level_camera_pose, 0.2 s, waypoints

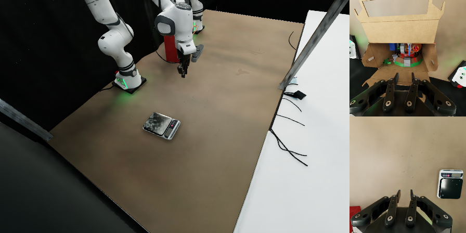R 24 569 755, 0 100 0, -43 0 -90, 35. L -58 485 1302, -26 94 20, -35 10 -93, 45. Camera 771, -5 80 60, 100 6 0
R506642439500600500457500410035 L486621575474594520465510407045

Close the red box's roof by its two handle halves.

R506642439500600500458500409035 L486604575474594521465511407044
